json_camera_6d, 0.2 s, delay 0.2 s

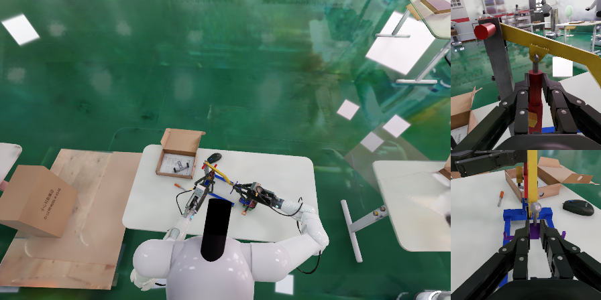R 59 216 1434, -84 -26 48, 49 -74 46, 14. L -78 138 1417, 44 -77 46, 89 44 -12, 18. Camera 1495, 1 -52 -85
{"right": {"position": [0.059, 0.216, 1.434], "rotation": [-0.235, -0.623, -0.746, 0.491, -0.739, 0.462], "gripper": 0.014}, "left": {"position": [-0.078, 0.138, 1.417], "rotation": [0.107, -0.460, -0.881, 0.889, 0.441, -0.122], "gripper": 0.018}}

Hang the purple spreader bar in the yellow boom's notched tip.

{"right": {"position": [0.051, 0.213, 1.438], "rotation": [-0.237, -0.623, -0.746, 0.490, -0.740, 0.461], "gripper": 0.000}, "left": {"position": [-0.078, 0.138, 1.417], "rotation": [0.108, -0.459, -0.882, 0.890, 0.441, -0.121], "gripper": 0.008}}
